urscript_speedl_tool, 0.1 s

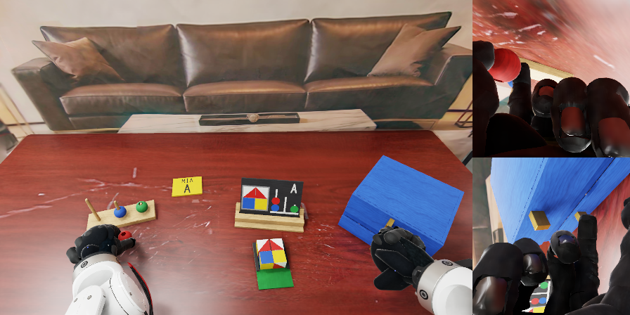R 350 515 240, 68 71 18, 38 -13 -92, 25, tips -53 -138 167, -25 -167 161, -30 -151 102, -14 -149 95, -3 -130 70. L -277 584 333, 31 71 64, -90 1 43, 27, tips -25 136 201, -10 163 189, -1 133 118, 2 131 100, 14 126 83. Camera 616, 0 68 73, 100 0 0

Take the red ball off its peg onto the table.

speedl(in_tool([0.000, 0.000, 0.000, 0.00, 0.00, 0.00]), a=5) # right
rq_move(180) # right
set_thumb([0.000, 0.000, 0.000]) # right
set_index([0.000, 0.000, 0.000]) # right
set_middle([0.000, 0.000, 0.000]) # right
set_ring([0.000, 0.000, 0.000]) # right
set_little([0.000, 0.000, 0.000]) # right
speedl(in_tool([0.013, -0.004, 0.013, -0.01, 0.01, 0.09]), a=5) # left
rq_move(227) # left
set_thumb([0.000, 0.000, 0.000]) # left
set_index([0.000, 0.000, 0.000]) # left
set_middle([0.000, 0.000, 0.000]) # left
set_ring([0.000, 0.000, 0.000]) # left
set_little([0.000, 0.000, 0.000]) # left
